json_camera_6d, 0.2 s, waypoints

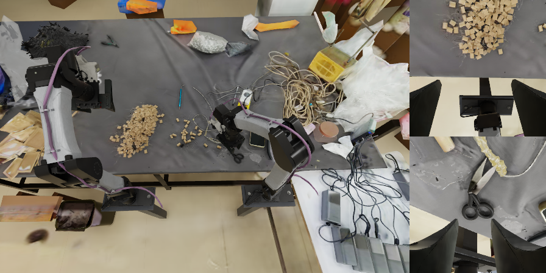R 141 62 916, 2 46 89, 74 -60 30, 39. L -389 -105 715, -1 3 100, 100 -4 1, 87. Camera 897, -1 -46 -89
{"right": {"position": [0.141, 0.062, 0.916], "rotation": [-0.668, -0.656, 0.353, 0.744, -0.598, 0.298], "gripper": 0.039}, "left": {"position": [-0.389, -0.105, 0.715], "rotation": [-0.042, -0.999, 0.026, 0.999, -0.042, 0.012], "gripper": 0.087}}

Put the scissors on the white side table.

{"right": {"position": [0.140, 0.064, 0.918], "rotation": [-0.667, -0.656, 0.353, 0.745, -0.597, 0.297], "gripper": 0.038}, "left": {"position": [-0.389, -0.105, 0.715], "rotation": [-0.042, -0.999, 0.026, 0.999, -0.042, 0.012], "gripper": 0.087}}
